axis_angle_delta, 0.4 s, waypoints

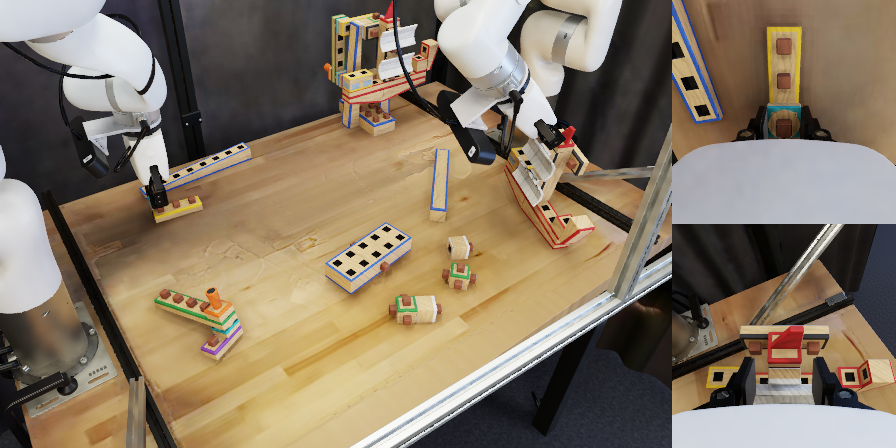R -206 -290 211, -17 -69 -70, -91 38 -15, 44. L 227 283 51, 0 1 -100, -99 13 0, 30. Camera -679 499 700, 63 -45 -64, -58 -82 0

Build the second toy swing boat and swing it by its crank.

right position: 0.0 0.0 0.0; gripper: 4.6
left position: 0.0 -0.1 -0.6; gripper: 0.0
